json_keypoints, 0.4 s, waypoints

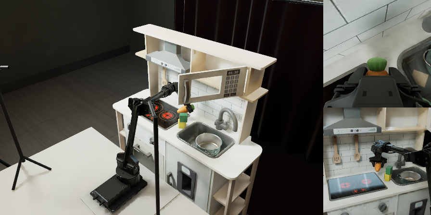R 437 11 123, 39 -23 -89, -52 -85 -1, 37. Camera -537 -680 870, 63 57 -53, 66 -75 -1
{"arm": {"points": [390.1, 38.2, 230.1, 451.9, 35.0, 123.5, 422.6, -13.3, 122.9]}}

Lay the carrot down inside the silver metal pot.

{"arm": {"points": [346.9, 26.4, 282.7, 419.2, 17.5, 184.6, 398.4, -23.6, 183.8]}}
